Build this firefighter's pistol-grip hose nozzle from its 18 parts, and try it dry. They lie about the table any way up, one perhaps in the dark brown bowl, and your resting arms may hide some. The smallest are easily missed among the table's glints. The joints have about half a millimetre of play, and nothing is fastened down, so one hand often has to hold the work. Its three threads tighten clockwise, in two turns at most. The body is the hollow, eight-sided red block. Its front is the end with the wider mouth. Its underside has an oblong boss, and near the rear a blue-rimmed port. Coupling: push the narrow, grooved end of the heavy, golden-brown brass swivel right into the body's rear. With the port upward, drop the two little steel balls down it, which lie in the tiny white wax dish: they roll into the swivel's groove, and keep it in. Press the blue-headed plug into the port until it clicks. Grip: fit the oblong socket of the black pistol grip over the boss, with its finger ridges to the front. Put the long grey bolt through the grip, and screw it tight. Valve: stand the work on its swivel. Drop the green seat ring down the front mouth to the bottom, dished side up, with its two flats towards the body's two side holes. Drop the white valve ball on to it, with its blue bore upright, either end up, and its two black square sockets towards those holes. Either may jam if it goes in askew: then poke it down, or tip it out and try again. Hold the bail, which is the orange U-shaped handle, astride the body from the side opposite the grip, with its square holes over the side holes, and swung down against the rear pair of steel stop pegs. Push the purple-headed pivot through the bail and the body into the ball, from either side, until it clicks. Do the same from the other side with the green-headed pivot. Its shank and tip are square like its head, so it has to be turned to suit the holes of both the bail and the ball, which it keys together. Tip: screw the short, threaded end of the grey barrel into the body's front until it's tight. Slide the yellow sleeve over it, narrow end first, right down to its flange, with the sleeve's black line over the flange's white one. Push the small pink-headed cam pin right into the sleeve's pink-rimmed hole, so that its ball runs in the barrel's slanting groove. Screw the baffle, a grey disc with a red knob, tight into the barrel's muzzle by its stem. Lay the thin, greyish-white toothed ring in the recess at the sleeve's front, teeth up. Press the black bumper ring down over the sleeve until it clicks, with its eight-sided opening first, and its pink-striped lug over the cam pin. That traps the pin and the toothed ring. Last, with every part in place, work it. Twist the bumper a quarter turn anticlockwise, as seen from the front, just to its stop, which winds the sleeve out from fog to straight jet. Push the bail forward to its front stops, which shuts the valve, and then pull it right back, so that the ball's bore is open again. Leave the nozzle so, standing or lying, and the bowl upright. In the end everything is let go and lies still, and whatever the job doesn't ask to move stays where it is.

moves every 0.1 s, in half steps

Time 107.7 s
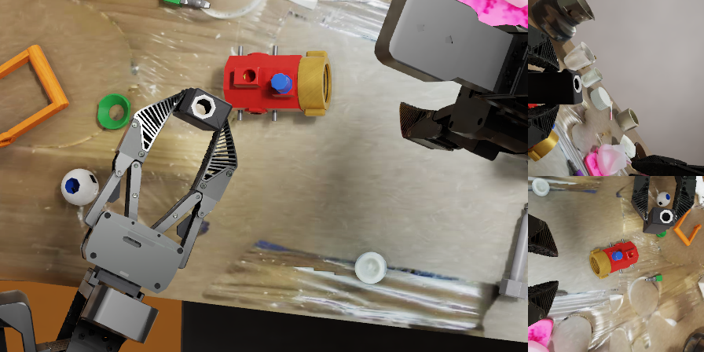C574 R483686290448583521538501593030e572575243 L437686291538518591578547458039e341627219

L510502521499472474490
L512502520499474472490
L510504523499474474490
L511508524499472474490
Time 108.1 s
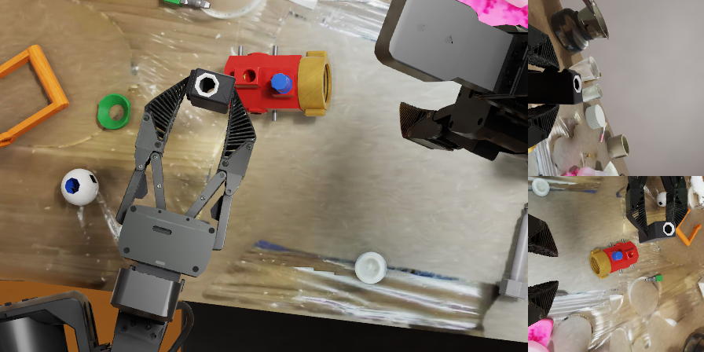C574 R483686290448583521538501593030e572575243 L439686295525513596591532472039e351633216

L513510526499474474490
L507508517499484484490
L505510513500490490490
L503512514501490492490
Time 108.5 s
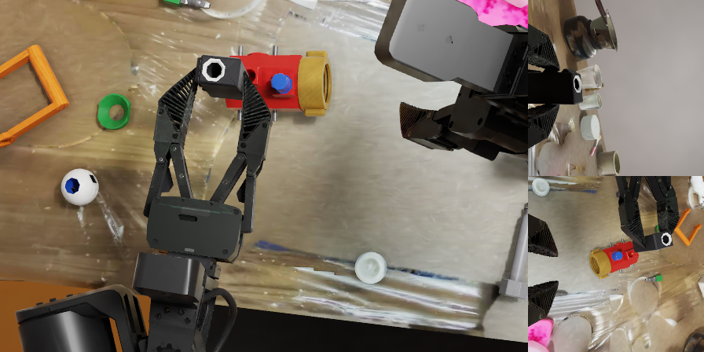C574 R483686290448583521538501593030e572575243 L441688298513511599597518485039e362638215

L505512513501490492490
L505510513501492492490
L503510514501492494490
L503510514501492494490
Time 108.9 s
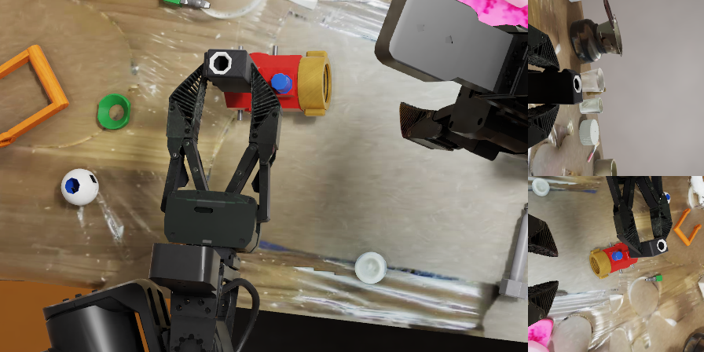C574 R483686290448583521538501593030e572575243 L442691300508510599599513491039e368640216

L502508512501494494490
L501504508
L499500506
L499498504
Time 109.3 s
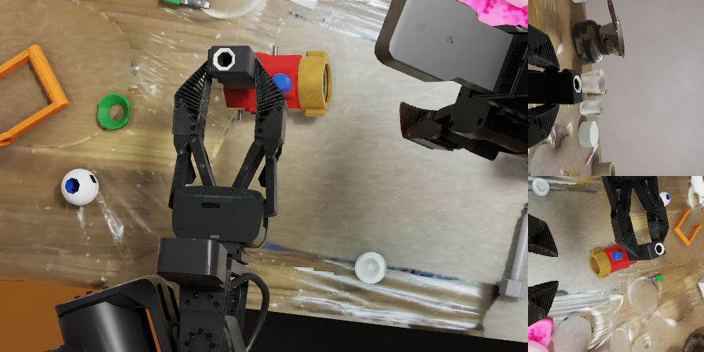C574 R483686290448583521538501593030e572575243 L442692301506510599599511493039e370641216

L499498504
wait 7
L500504500
L500508498
L500512498498500502490
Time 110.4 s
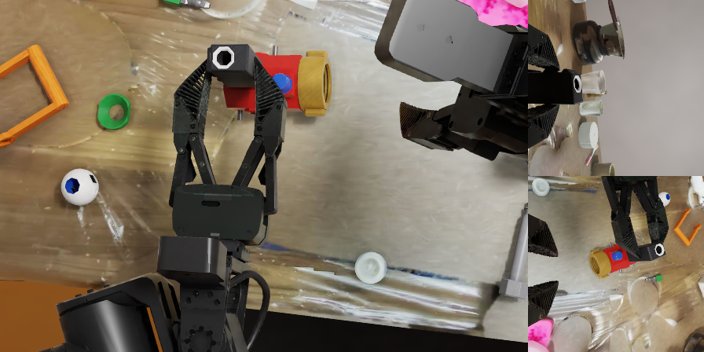C574 R483686290448583521538501593030e572575243 L442693302506510599599511493039e371641216

L502512498499500504490
L502512498
L502512498
L502510498
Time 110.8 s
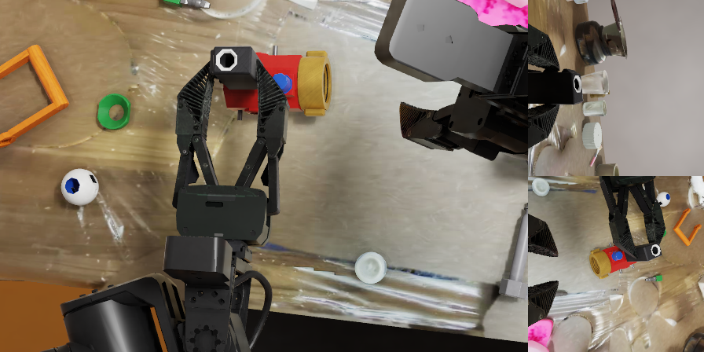C574 R483686290448583521538501593030e572575243 L442695302506510599599512493039e372641217

L502512498
L500512498
L502512498
L502510500
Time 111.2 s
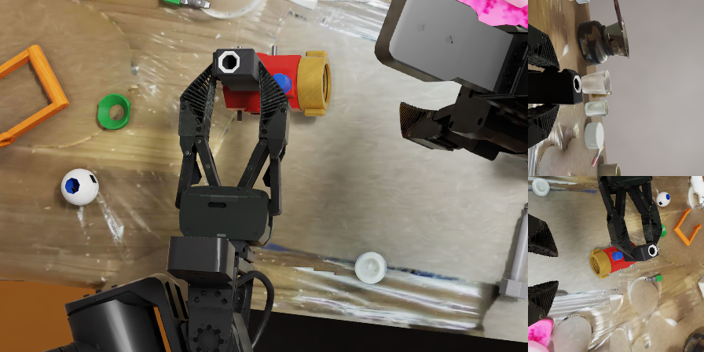C574 R483686290448583521538501593030e572575243 L442697302506510599599512493039e374642217

L502508500
L502506500
L502504498
L502504498
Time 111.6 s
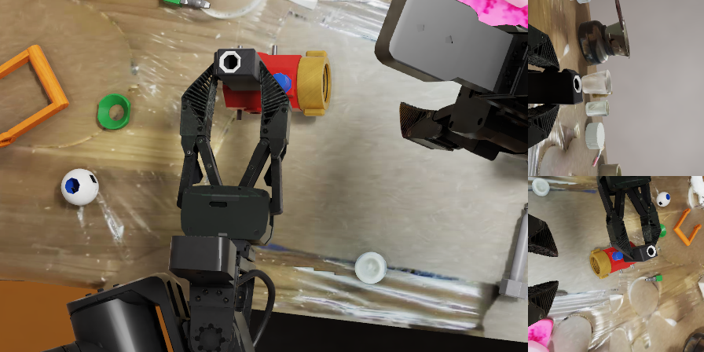C574 R483686290448583521538501593030e572575243 L442697302506510599599512493039e374642217

L501504496
L501504496
L501504496
L502502498
L504500497
hold
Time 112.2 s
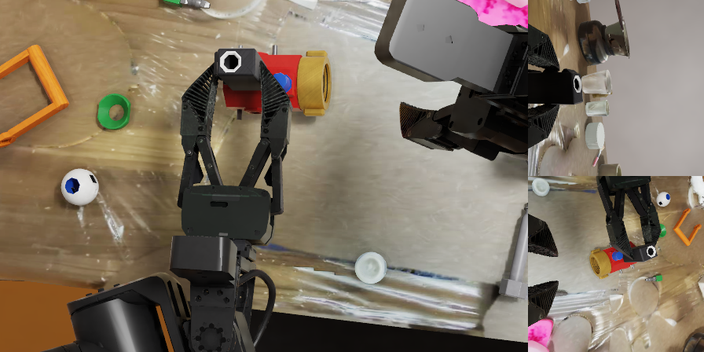C574 R483686290448583521538501593030e572575243 L442697302506510599599512493039e374642217

hold
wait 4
R510494478503486495500
R518488456504472491500
R521492451504466489505
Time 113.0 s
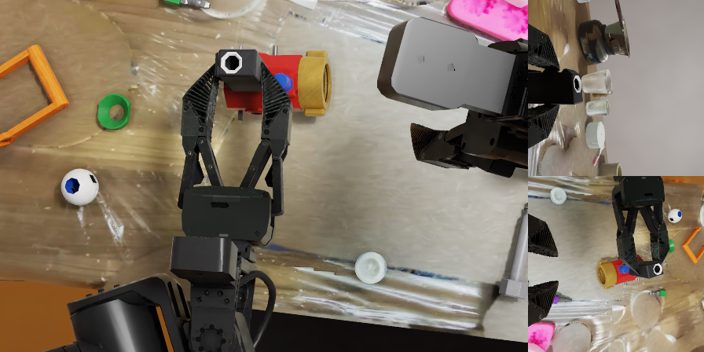C574 R486685284449585515524497597030e573574240 L442697302506510599599513493039e374642217

R519500462506466489505
R516506466506466489500
R514508465504468489500
R513508469504468489500
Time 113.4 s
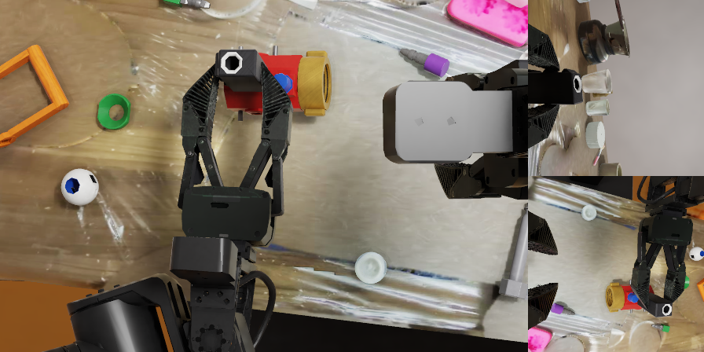C574 R489687278454589507500492600034e574573238 L442697302506510599599513493039e374642217

R513510469504466489500
R509510472504464489500
R509510470504464489500
R507510472504466489500
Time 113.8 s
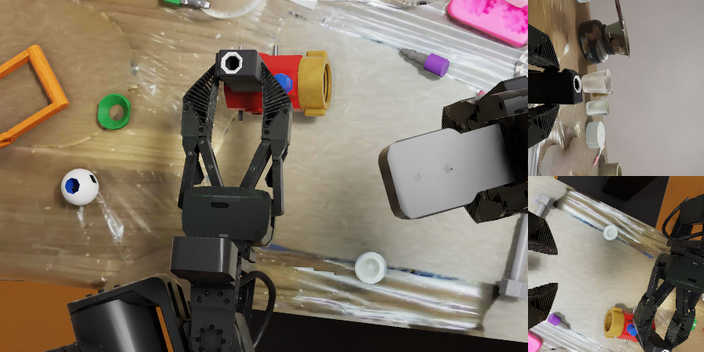C574 R492689272461592499474490596034e573573240 L442697302506510599599513493039e374642217

R509512470504466489500
R507512472504464491500e498506509
R509514470504464489500e498506509
R511516470504466489500
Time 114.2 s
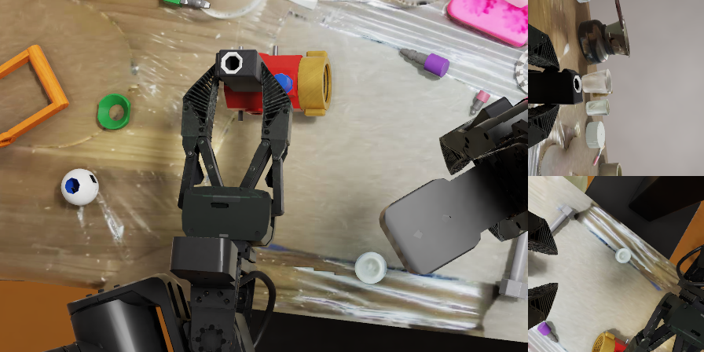C574 R494691268470595494450489586034e572574242 L442697302506510599599513493039e374642217

R508516466502466489500
R510516466502466489505
R509516470504464489505
R510518468504464489500
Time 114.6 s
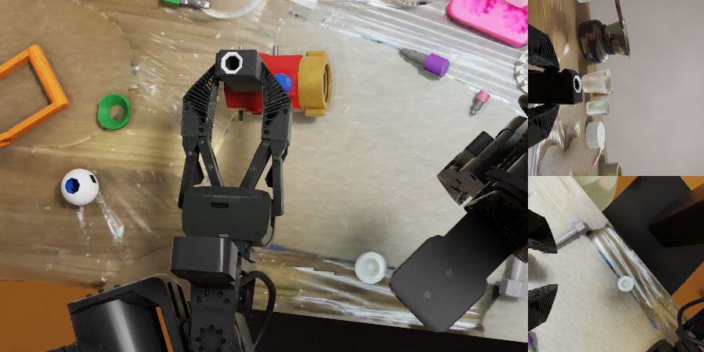C574 R497695262479597491430491571038e571574247 L442697302506510599599513493039e374642217

R510518468504464489500
R512520465504464489500
R512522463502464489500
R512530457502464489500
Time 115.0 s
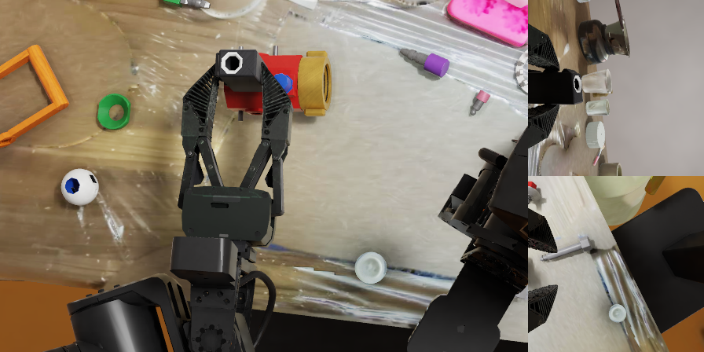C574 R499699257489599491414495550039e568575253 L442697302506510599599513493039e374642217

R516534456502466489500
R512524465501480492500
R509522474499486494500
R508522476499488496500
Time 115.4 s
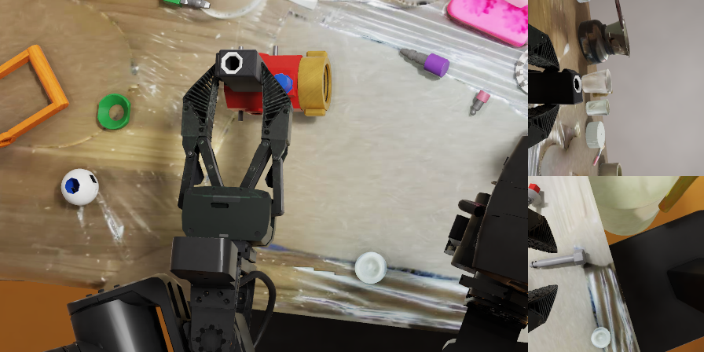C574 R501704252495600492407499537039e564578258 L442697302506510599599513493039e374642217

R510524476499490496500
R508520478499492496500
R505516483500492498500
R505514485500494498500
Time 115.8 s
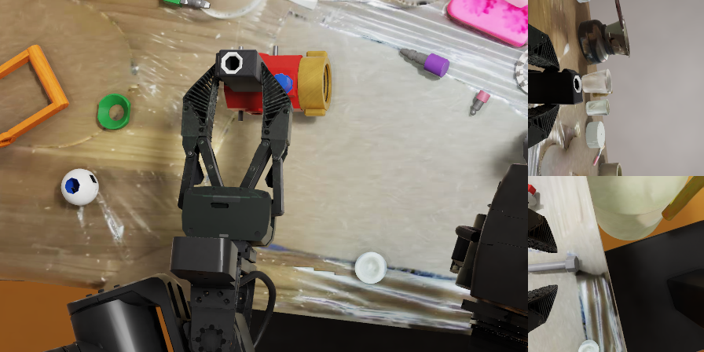C574 R502707249498600492405501532039e563580260 L442697302506510599599513493039e374642217

R505514485500494498500
R505514485500494498500
R505514485500494498500
R504508489
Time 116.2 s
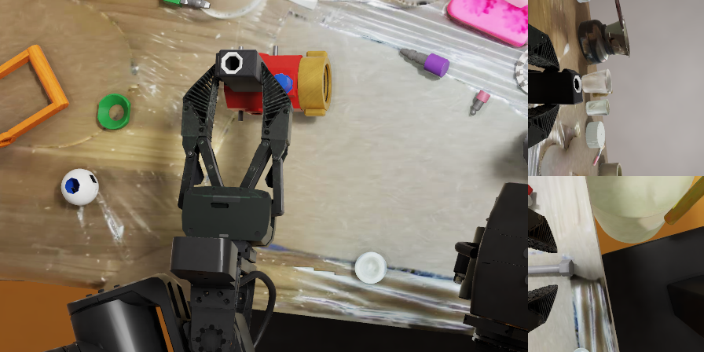C574 R503709247499600492404501528039e561582261 L442697302506510599599513493039e374642217

R503504493
hold
hold
hold
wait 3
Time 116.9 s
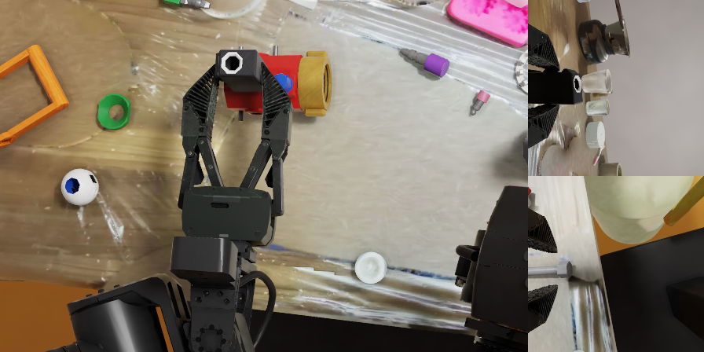C574 R503710247499600492404502528039e561582261 L442697302506510599599513493039e374642217

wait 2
R498516500
R498530500500498502500
R498526500
R500520498
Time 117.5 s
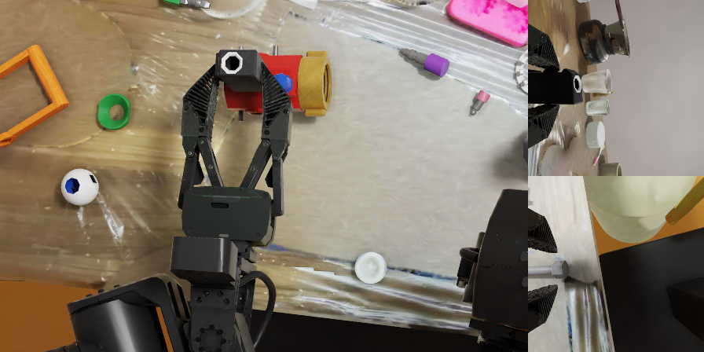C574 R503714246499600492404501527039e559585262 L442697302506510599599513493039e374642217

R498518500
R498518500
R498512500
R498510500
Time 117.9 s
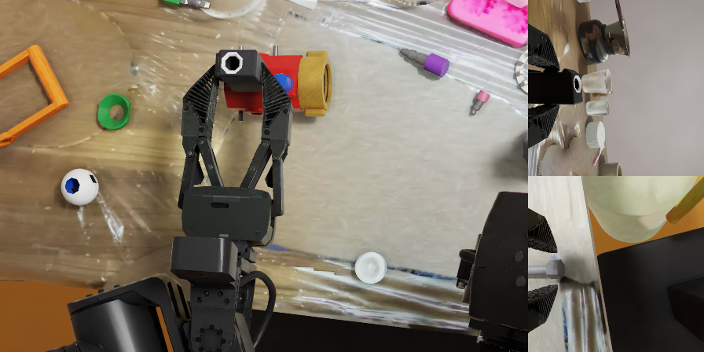C574 R503717246499600492404501527039e558587263 L442697302506510599599513493039e374642217

R500512502
R500514502
R498514500
R498508500500500500461
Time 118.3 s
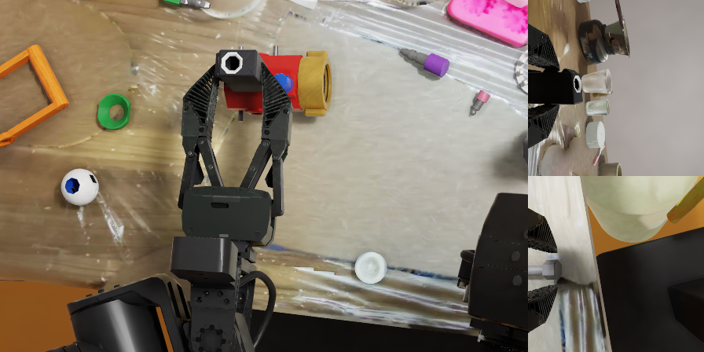C574 R503720246499600492404501527039e557589263 L442697302506510599599513493039e374642217

R498504500500500500461
R498500502500500500470
R498500502500500500477
R498500502500500500477
R498500502500500500477
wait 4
R497472505
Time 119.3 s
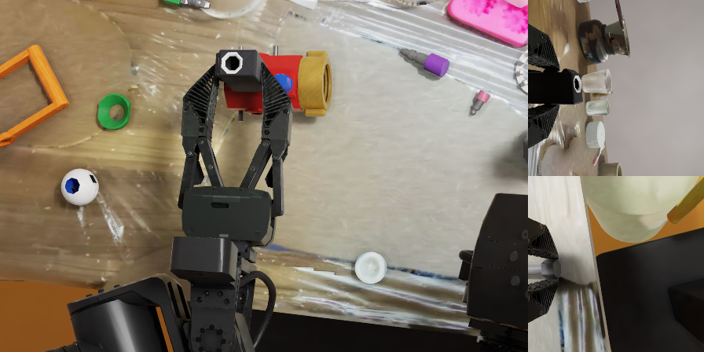C574 R503719246499600492403501526024e558588263 L442697302506510599599513493039e374642217

R495444505500502502490
R476416523498510511490
R459404540493516518490
R449408562492522524490
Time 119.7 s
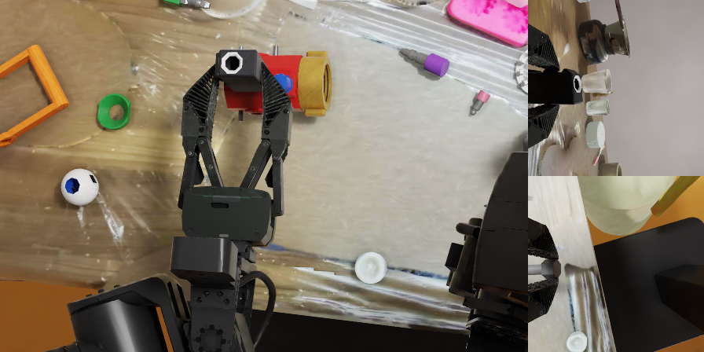C574 R497704248490598486406495533024e563578259 L442697302506510599599513493039e374642217

R446420569493524526490
R453434564491526526490
R458444559491526526490
R463452554491526526490
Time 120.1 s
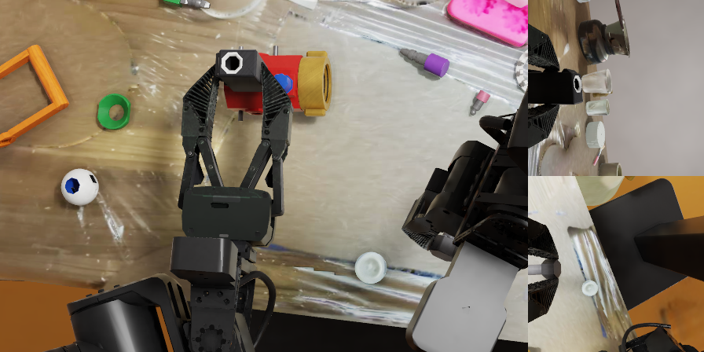C574 R487691257468593480415482549024e568571253 L442697302506510599599513493039e374642217

R464458549491526526490
R468464545489526527490
R469466540489526527490
R472468538489526527490
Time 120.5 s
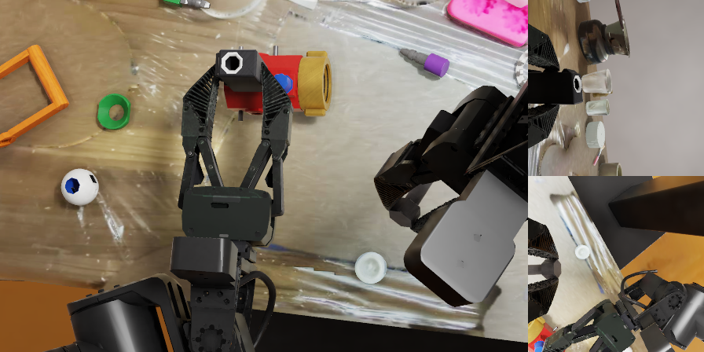C574 R480684264447583480430471565024e570571250 L442697302506510599599513493039e374642217

R472470534487526527490
R472474534487524527490
R473476531486524525490
R473476527484524525490
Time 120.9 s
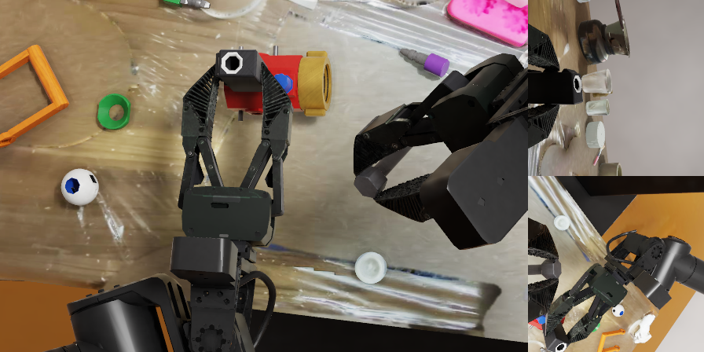C574 R473678270429568483449467579024e569573250 L442697302506510599599513493039e374642217

R471476528485524527490
R471480528487524527490
R472480525486524525490
R470480526484524525490
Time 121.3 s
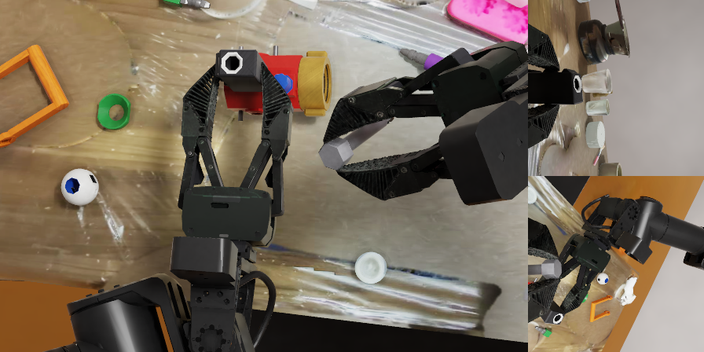C574 R468673275416554490468467589024e568576251 L442697302506510599599513493039e374642217

R469480528485524527490
R468482526485522527490
R470484524485522527490
R466484527485522527490
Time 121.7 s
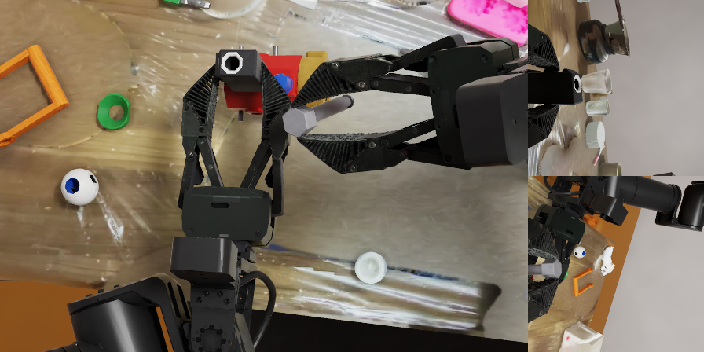C574 R461668282406533502492473596024e565584254 L442697302506510599599513493039e374642217

R464486527485524527490
R461484530485524527490e480550504
R460486528485522527490
R457486532485522527490
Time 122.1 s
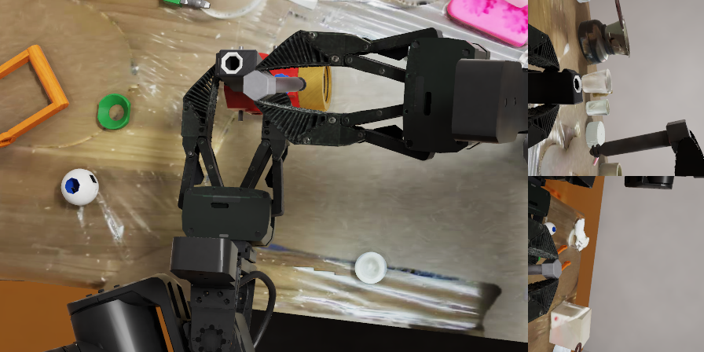C574 R453664289402515516513484598024e561593256 L442697302506510599599513493039e374642217

R457490530486520523490
R468494522491514516490
R475500519494510513490
R477506520494508511490
